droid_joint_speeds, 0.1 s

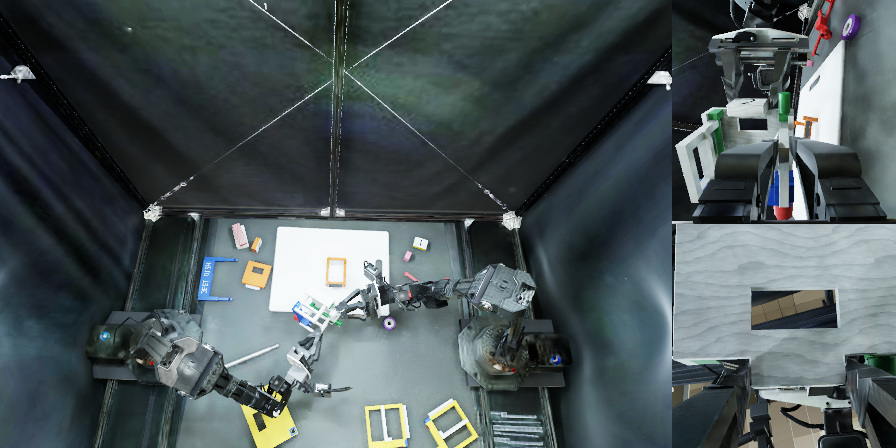R joints -32 17 48 -48 -70 121, 81 -24 139, -25 97 -6, -22 -12 -97, 42. L joints -25 34 27 -85 -84 107, 32 31 98, 83 -55 -7, -17 -14 -98, 9. Camera -177 10 1254, 42 -2 -91, 2 -100 3

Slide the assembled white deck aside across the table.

[0.01, -0.01, -0.04, 0.01, -0.03, 0.00, 1.00, 0.00, 0.00, 0.00, 0.00, 0.00, 0.00, 1.00]
